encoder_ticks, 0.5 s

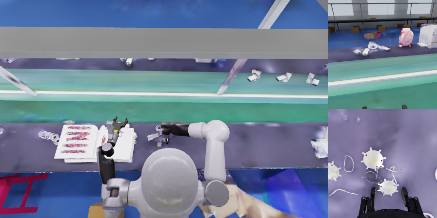R joints 97 10 -129 -87 58 45 31, 368 -21 22, 0 0 -100, 98 20 0, 51. L joints 14 19 -20 -125 -20 41 -16, 467 321 228, 95 -13 -28, -13 -99 0, 69. Camera 54 23 1224, 45 -2 -89, 0 -100 2
3155,2162,586,1053,2712,2560,2406,51,2204,2267,1826,622,1818,2514,1867,69

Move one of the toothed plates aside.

3120,2168,606,1066,2676,2571,2414,52,2204,2267,1826,622,1818,2514,1867,69
